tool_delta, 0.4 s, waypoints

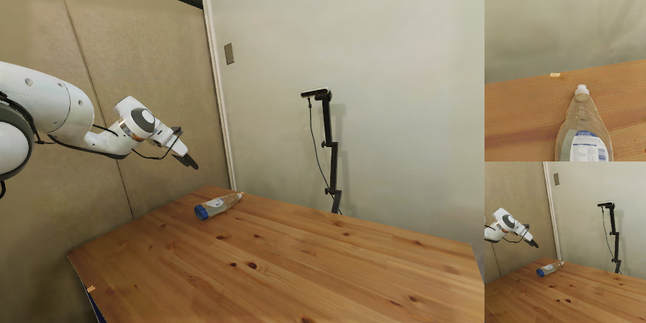R -247 216 827, 45 81 36, 64 -1 -77, 79. Camera 472, -3 27 96, 99 12 0

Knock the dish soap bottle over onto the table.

R501500503501501500501
